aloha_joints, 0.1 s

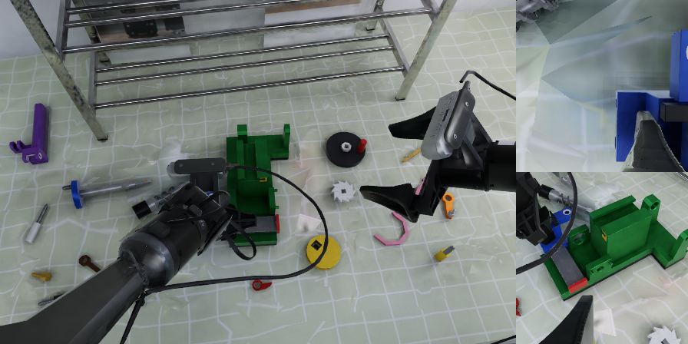R joints 0 78 -54 64 49 -90, 334 -149 216, 49 65 -58, 81 -59 3, 100. L joints -35 103 -65 16 38 -44, 340 101 55, 33 -3 -94, -9 -100 0, 32. Camera 92 59 676, 47 -7 -88, -14 -99 0
[-0.613, 1.791, -1.129, 0.280, 0.666, -0.775, 0.32, 0.005, 1.364, -0.934, 1.115, 0.854, -1.572, 1.00]

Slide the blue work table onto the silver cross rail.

[-0.626, 1.796, -1.136, 0.291, 0.674, -0.794, 0.00, 0.005, 1.365, -0.934, 1.115, 0.854, -1.572, 1.00]
